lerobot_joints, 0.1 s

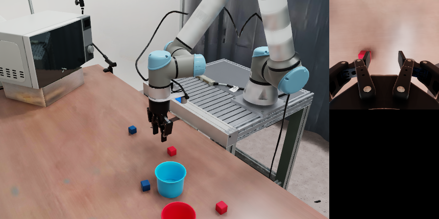R joints -20 -67 120 -142 -90 164, 519 -48 66, 0 0 -100, -7 -100 0, 56. Camera 1054 710 713, -51 -70 -50, -81 59 0
{"j1.pos": -20.1, "j2.pos": -67.3, "j3.pos": 119.7, "j4.pos": -142.4, "j5.pos": -89.9, "j6.pos": 163.6, "grip.pos": 64}

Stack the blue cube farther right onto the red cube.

{"j1.pos": -30.7, "j2.pos": -62.3, "j3.pos": 112.4, "j4.pos": -140.1, "j5.pos": -89.9, "j6.pos": 148.5, "grip.pos": 64}
